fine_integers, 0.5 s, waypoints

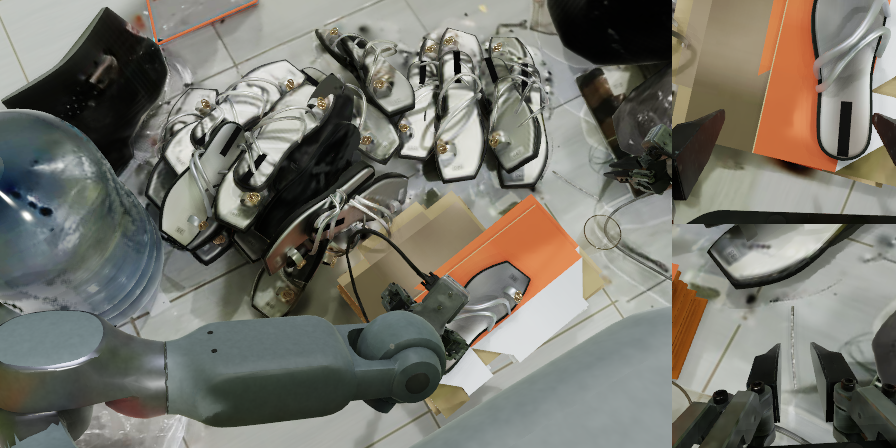R 301 -603 113, 52 27 -81, 45 -89 -1, 21. L 228 -161 204, 19 -38 -91, -93 -35 -5, 94. Camera 121 60 1191, 29 -16 -94, -48 -88 0
30071,-60349,11325,-27739,-6626,-8992,2093,22777,-16073,20442,23597,-16511,5615,9421

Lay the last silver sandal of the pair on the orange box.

30072,-60349,11326,-27726,-6622,-8993,2228,25161,-15758,24468,23544,-16500,5741,9582
